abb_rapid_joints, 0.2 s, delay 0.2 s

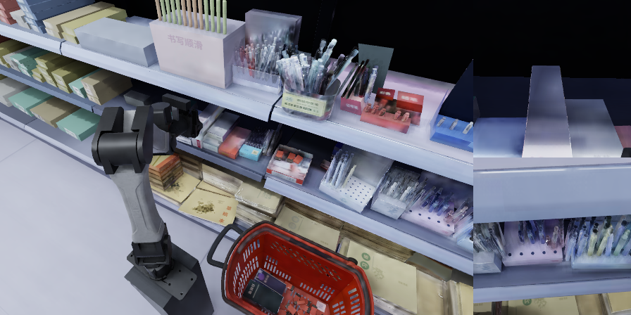R joints 0 72 72 -40 1 0, 341 -313 811, 76 -3 -65, -2 -100 2, 73. L joints 35 105 48 42 30 7, 439 513 678, 97 7 -22, 8 -100 0, 34. Camera -102 -9 1287, 57 37 -73, 53 -85 -1
T_ROB_R: MoveAbsJ [-0.5,72.0,71.5,-39.9,1.0,-0.4], vmax, fine, tool0;
T_ROB_R: g_MoveTo 73.3;
T_ROB_L: MoveAbsJ [35.1,105.0,48.4,41.9,29.7,7.2], vmax, fine, tool0;
T_ROB_L: g_MoveTo 33.6;

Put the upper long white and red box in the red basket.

T_ROB_R: g_MoveTo 73.4;
T_ROB_L: MoveAbsJ [37.2,99.6,43.3,41.2,32.1,8.2], vmax, fine, tool0;
T_ROB_L: g_MoveTo 22.8;
